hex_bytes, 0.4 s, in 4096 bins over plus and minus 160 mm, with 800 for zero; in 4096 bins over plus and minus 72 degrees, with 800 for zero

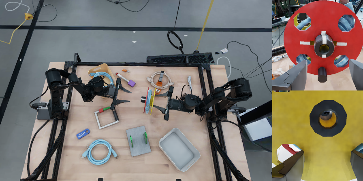R 101 863 339, -98 1 20, -19 26 -95, 49. L -37 896 376, 98 4 -19, -20 24 -95, 46. Camera 1029, 0 91 42, 100 0 0

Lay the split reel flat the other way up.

8008008008008008008987EC80E87080C7FBB576CE
